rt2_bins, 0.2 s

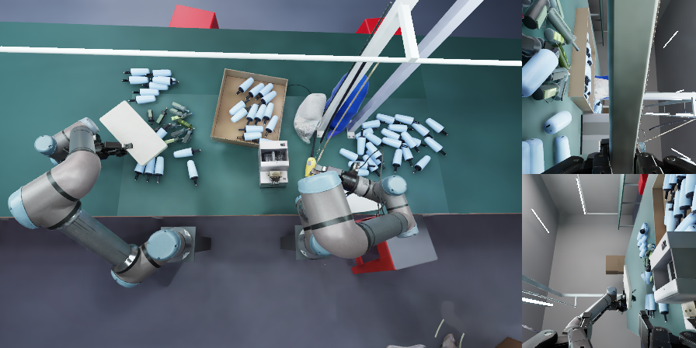R 288 -287 268, 36 93 0, 0 0 -100, 50. L 425 514 151, 16 -99 0, 0 0 100, 22. Camera -5 1 1297, 26 -6 -96, -2 -100 6

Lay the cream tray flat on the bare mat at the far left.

0 128 128 128 128 128 128 109 98 159 121 129 128 151 254
